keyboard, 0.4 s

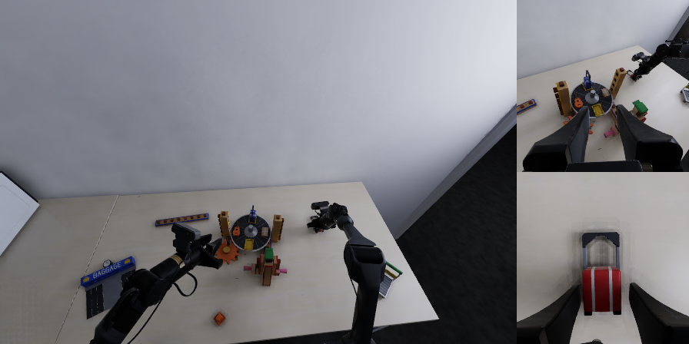R 322 946 545, -5 96 26, 98 0 19, 54. L -120 618 305, 49 48 73, 87 -19 -46, 31. Camera 971, 2 72 69, 100 -2 0

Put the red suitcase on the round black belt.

R> x26
